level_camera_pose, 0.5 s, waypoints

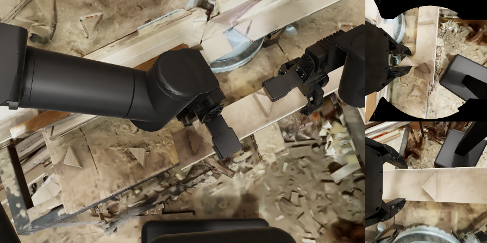R 254 809 313, 0 100 0, -45 0 89, 96. L -10 725 228, -5 99 10, -87 0 -49, 35. Camera 846, -6 96 29, 100 6 0
R563702328500600500455500589096 L497681307495599510413500451035

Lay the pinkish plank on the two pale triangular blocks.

R582703316500600500455501589076 L521686314496599509408500461015
